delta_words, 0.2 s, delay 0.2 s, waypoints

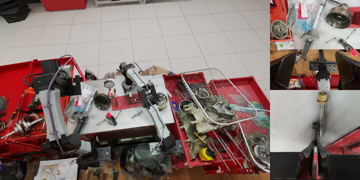R -94 961 566, -3 100 1, 66 3 -75, 5. L -362 666 380, -6 88 47, 100 2 10, 87. Camera 974, -2 86 51, 100 3 0

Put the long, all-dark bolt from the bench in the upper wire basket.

R left 2 up 27 away 3 tipaway 0 close 5
